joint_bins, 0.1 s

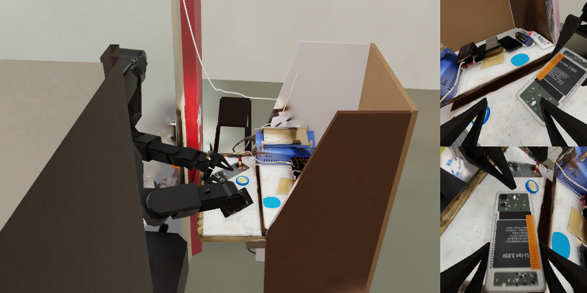R joints -47 33 58 -71 24 61 -32, 456 -129 92, -3 73 -68, 85 38 37, 72. L joints -3 6 -29 99 -24 9 -35, 414 -5 119, 91 -15 -39, -26 -93 -25, 79. Camera 533 -1490 1285, -8 82 -56, 100 10 0

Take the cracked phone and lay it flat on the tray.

135 127 117 129 115 134 145 80 130 128 127 128 133 137 121 168
